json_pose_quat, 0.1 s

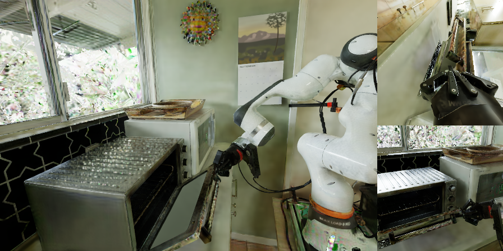R 396 58 137, 48 82 -30, 16 25 95, 0. Camera 239 661 476, 37 -90 -22, -93 -37 -4
{"arm": {"position": [0.396, 0.058, 0.137], "rotation": [0.151, 0.216, 0.776, 0.574], "gripper": 0.000}}

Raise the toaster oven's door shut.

{"arm": {"position": [0.413, 0.063, 0.148], "rotation": [0.151, 0.211, 0.774, 0.577]}}
